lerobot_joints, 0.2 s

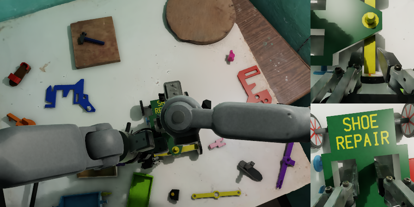R joints 20 81 -71 92 150 -15 73, 441 113 40, 25 7 -97, 26 -96 0, 26. L joints 124 40 -53 -121 -69 10 6, 334 127 32, 13 -48 -87, -97 -26 0, 23. Camera 183 140 922, 33 2 -94, 6 -100 0
{"right_j1.pos": 20.2, "right_j2.pos": 80.8, "right_j3.pos": -71.0, "right_j4.pos": 91.8, "right_j5.pos": 150.0, "right_j6.pos": -15.1, "right_j7.pos": 72.7, "right_grip.pos": 29, "left_j1.pos": 124.3, "left_j2.pos": 40.4, "left_j3.pos": -52.8, "left_j4.pos": -121.3, "left_j5.pos": -69.3, "left_j6.pos": 10.0, "left_j7.pos": 6.3, "left_grip.pos": 26}

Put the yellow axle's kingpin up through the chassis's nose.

{"right_j1.pos": 20.2, "right_j2.pos": 80.8, "right_j3.pos": -71.0, "right_j4.pos": 91.8, "right_j5.pos": 150.0, "right_j6.pos": -15.1, "right_j7.pos": 72.7, "right_grip.pos": 0, "left_j1.pos": 124.1, "left_j2.pos": 40.0, "left_j3.pos": -52.6, "left_j4.pos": -121.1, "left_j5.pos": -68.9, "left_j6.pos": 9.5, "left_j7.pos": 6.7, "left_grip.pos": 0}
